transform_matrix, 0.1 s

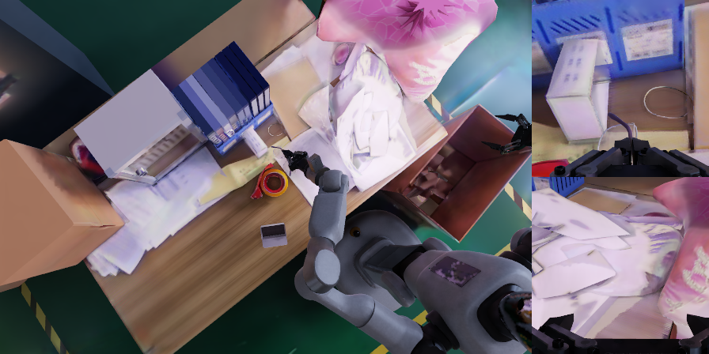R 299 -466 255, 75 31 -58, 39 -92 1, 102. L 699 120 72, 73 12 -67, 1 -98 -17, 3. Camera 563 300 1390, 7 -4 -100, -62 -79 -1
right matrix: 0.533 0.386 0.753 0.299 0.234 -0.922 0.307 -0.466 0.813 0.013 -0.582 0.255; gripper: 0.102
left matrix: 0.679 0.009 0.734 0.699 -0.121 -0.985 0.124 0.120 0.724 -0.173 -0.668 0.072; gripper: 0.003

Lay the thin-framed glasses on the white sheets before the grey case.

left matrix: 0.680 0.011 0.733 0.701 -0.120 -0.985 0.126 0.126 0.723 -0.174 -0.668 0.103; gripper: 0.000
